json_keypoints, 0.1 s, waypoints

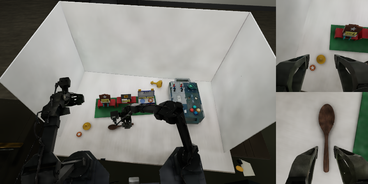R 275 68 45, -5 33 -94, 99 12 -1, 34. L 305 322 313, 46 6 -89, 10 -99 -1, 50. Camera -167 -8 1059, 57 -4 -82, -6 -100 1
{"right": {"points": [281.2, 28.3, 157.9, 247.8, 64.5, 45.2, 301.7, 71.1, 44.4]}, "left": {"points": [250.5, 314.9, 419.1, 308.9, 286.8, 312.2, 301.8, 356.8, 313.0]}}

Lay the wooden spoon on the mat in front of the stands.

{"right": {"points": [281.1, 39.4, 149.6, 249.0, 76.2, 36.8, 302.0, 83.2, 36.7]}, "left": {"points": [250.4, 314.9, 419.4, 308.8, 287.2, 312.5, 301.7, 356.5, 313.3]}}
